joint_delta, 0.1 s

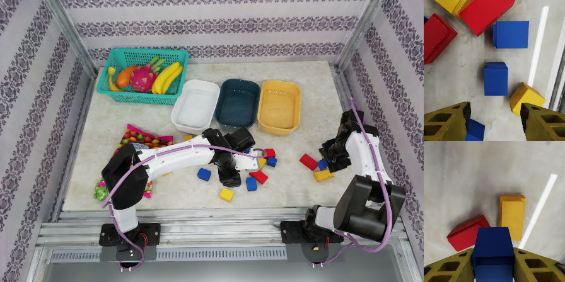R joints -19 75 52 -60 0 55, 216 -378 86, 11 -4 -99, -95 -28 -9, 31. L joints -62 105 82 -54 6 22, 176 -45 91, 2 -24 -97, -99 -12 1, 45. Camera -164 10 939, 49 1 -87, -1 -100 -2

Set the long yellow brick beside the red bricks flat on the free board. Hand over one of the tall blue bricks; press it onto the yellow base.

R496501493504498496469 L496512480546496492507
